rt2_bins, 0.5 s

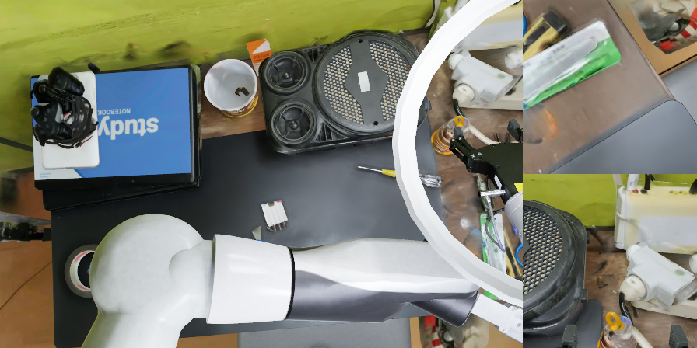R 462 -239 193, 80 10 -60, 12 -99 -1, 69. L 266 -167 31, 6 -14 -99, -90 42 -11, 12. Camera 301 0 856, 15 13 -98, 1 -99 -13

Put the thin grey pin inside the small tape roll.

0 128 128 128 128 128 128 0 128 129 142 128 128 128 215
